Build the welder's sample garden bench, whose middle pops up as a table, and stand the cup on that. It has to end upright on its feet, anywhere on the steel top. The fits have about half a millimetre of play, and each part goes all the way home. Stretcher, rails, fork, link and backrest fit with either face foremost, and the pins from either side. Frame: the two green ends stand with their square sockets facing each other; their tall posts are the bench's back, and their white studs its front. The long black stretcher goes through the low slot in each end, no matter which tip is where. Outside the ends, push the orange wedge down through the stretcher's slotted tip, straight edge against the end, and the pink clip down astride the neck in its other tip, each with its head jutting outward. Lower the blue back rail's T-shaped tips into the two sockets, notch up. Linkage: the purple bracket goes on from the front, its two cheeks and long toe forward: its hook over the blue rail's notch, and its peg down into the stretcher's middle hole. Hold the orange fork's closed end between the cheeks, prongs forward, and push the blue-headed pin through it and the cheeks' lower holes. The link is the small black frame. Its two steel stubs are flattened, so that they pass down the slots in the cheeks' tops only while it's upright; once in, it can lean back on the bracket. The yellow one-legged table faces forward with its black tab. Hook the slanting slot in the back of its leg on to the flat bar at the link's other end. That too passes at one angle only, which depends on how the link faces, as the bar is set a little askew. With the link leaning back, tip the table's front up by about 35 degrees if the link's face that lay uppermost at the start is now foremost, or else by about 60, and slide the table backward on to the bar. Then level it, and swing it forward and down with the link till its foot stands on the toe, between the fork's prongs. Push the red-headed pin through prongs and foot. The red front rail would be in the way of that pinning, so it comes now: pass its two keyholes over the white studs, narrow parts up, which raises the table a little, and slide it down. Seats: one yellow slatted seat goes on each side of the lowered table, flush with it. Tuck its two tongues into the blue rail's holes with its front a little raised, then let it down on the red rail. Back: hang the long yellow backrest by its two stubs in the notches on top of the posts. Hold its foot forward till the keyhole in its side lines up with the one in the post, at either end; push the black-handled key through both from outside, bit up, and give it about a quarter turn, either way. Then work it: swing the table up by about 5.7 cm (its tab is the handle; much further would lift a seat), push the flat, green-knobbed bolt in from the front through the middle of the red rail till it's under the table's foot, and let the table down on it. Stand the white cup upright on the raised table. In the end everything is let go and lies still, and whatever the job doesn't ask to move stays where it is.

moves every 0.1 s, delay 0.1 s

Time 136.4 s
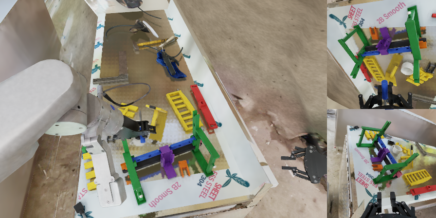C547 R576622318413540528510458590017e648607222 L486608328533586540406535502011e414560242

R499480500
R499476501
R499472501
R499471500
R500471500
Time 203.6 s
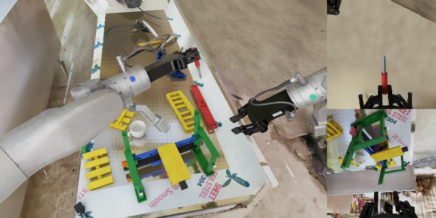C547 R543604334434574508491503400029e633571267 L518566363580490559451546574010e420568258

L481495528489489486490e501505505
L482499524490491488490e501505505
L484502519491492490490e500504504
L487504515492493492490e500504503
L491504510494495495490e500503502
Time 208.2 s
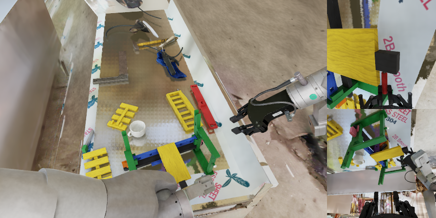C547 R543604334434574508491503400029e633571267 L490665313484586548530551419010e446555264

L491508523
L492506518
L496503509
L498501503
hold
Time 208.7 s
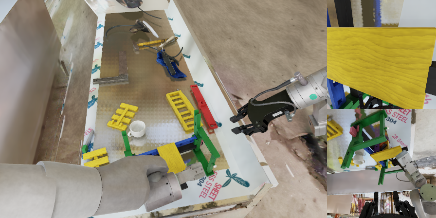C547 R543604334434574508491503400029e633571267 L486669324483587547531550419010e443561268

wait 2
L500499501
L502499501
L504499502
L505500502
L506500502
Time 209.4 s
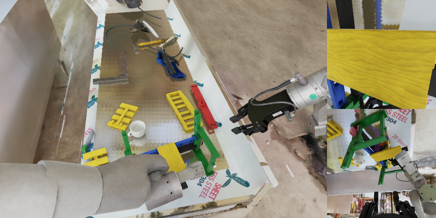C547 R543604334434574508491503400029e633571267 L486668325483587547531550419010e443561268

L506500502
L506499502
L506499502
L506499502
L506500502
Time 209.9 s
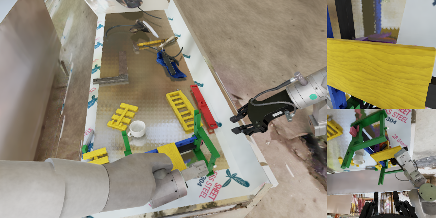C547 R543604334434574508491503400029e633571267 L488668325483587547531550419010e445561269

L506499502501500501490
L506499502
L506499502
L505499502500499500490
L505499502
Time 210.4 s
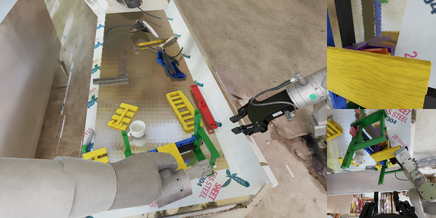C547 R543604334434574508491503400029e633571267 L491669326482587547531550419010e448561270

L506499502e502504504
L506499502e502504504
L506500502500499500490
L506499502
L506499502
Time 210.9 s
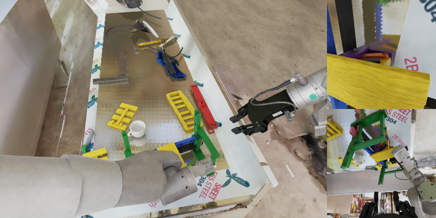C547 R543604334434574508491503400029e633571267 L493668327481587546533550420010e450562271

L506499502501499500490
L504499502
L502499502
hold
hold
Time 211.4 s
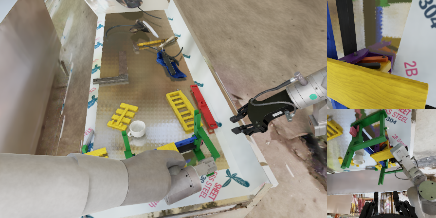C547 R543604334434574508491503400029e633571267 L494668327481586546533550420010e452562272

hold
hold
hold
L501499501500500500514
L501499500500500500512
L501500500500500500509
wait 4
R499497503498499504516 L495495494
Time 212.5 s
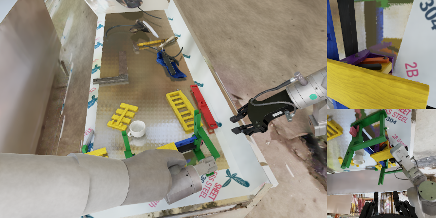C547 R543604334434574508491503400029e633571267 L495668328481586547533551420021e451562271

R497494505496499509516 L489490489
R496492509494499515510 L488480484500503501500
R496490510492498518500 L490473481500506501500
R498490514489499522500 L496462478501514502500
R497489515487500526500 L500454477501521504500e476472460
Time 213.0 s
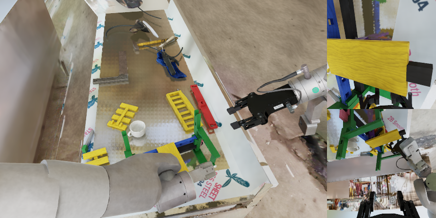C547 R541598337418557499495491401044e633574269 L491660320483586548526551418021e445556264

R498491517484502529500 L502451480502524505500e478471454
R499492517481502530500 L500448487505525506500
R500495517479503529500 L500450490504527506500
R499496518478504528500 L501451491503530506500
R499497517477505527500 L497452496503531508500
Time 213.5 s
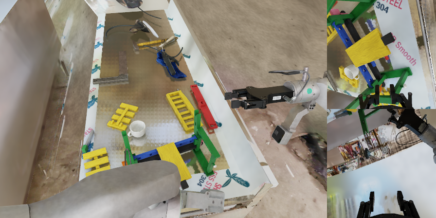C547 R540591344401509492504463407044e633583275 L492638313497584555485554417021e433546244

R500498517476505527500 L494454499504532510500
R501500516475505526500 L493459506503533510500e465518481
R501502516475506524500 L493462512503533509500e462527499
R501503516474507523500e505523496 L495471517502531506500
R502503516473507523500e506522494 L494476520502529506500
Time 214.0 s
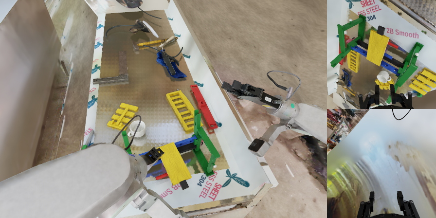C547 R541586354411457513524431432044e633594277 L491615314519583553426548452021e419550230

R504506515471507523500 L492483523501525506500
R503508515471507521500 L492487525501522506500e490520525
R502508515471507520500 L493493523501519505500e492520527
R502509515471508519500 L495497521500516503500
R501511514470508517500 L495499518500512502500
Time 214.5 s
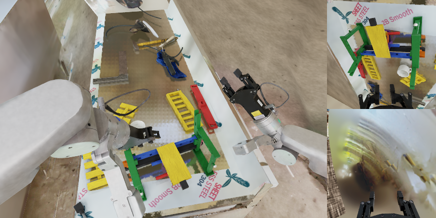C547 R543588365438443553548418468044e635600274 L488608324531585544408538491021e414557238

R501512513470507517500 L496501516500510502500
R501513512470508516500 L497502509500505501500
R500515513469508514500 L499501503
R498516511469507513500
R498515511469507513500
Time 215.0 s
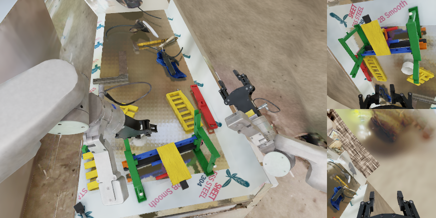C547 R547597374464471589569427504044e635600274 L486608329534585540407536502021e415559242

R497518510469508511500
R497518510469508510500
R496521510468507509500
R498521512469508508500
R499524512469509507500
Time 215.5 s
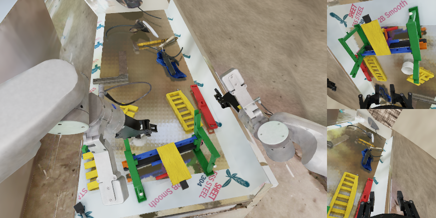C547 R548612380481526595583453530044e630597281 L487608329534585540407536502021e415559242

R498528513468508506500
R499534515468509506500
R500538516467511507500
R499544517471511508500
R500547519477512508500
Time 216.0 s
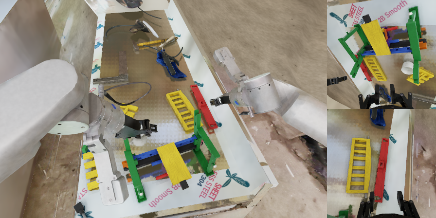C547 R548631386489575566593485533044e616594292 L486608329534585540407536502021e415559242

R501550516483511506500
R501548514489509505500
R497540512494505503500
R498535513497502501500
R496526510
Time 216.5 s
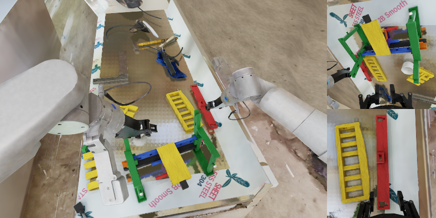C547 R549652395490586550598500521044e603598299 L486608329534585540407536502021e415559242

R497521508e490500504
R497512504e494497502
R500502501
R499498500
hold
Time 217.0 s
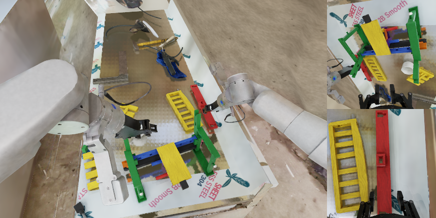C547 R548659397490587549598500520044e599600301 L486608329534585540407536502021e415559242

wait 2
R498505502
R498510505
R498514505
R498515505
R498514505
